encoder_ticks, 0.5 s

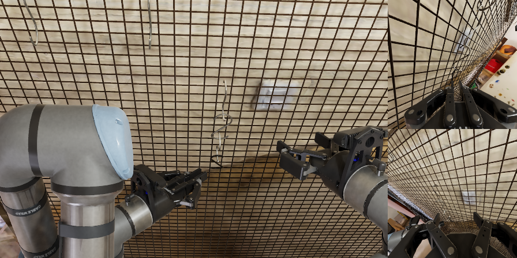R joints -62 -59 -152 -2 92 18, 409 -222 1368, 73 42 -54, 32 -90 -29, 88. L joints -92 -147 -141 81 42 -5, 430 -47 1132, 58 -76 -30, -64 -65 41, 17. Camera 9 10 2234, 44 -4 -90, -2 -100 3
1342,1381,322,2020,3095,2257,88,1002,379,442,2975,2527,1987,17

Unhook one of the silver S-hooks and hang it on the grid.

1355,823,234,2791,3198,2262,88,1002,379,444,2967,2523,1985,17
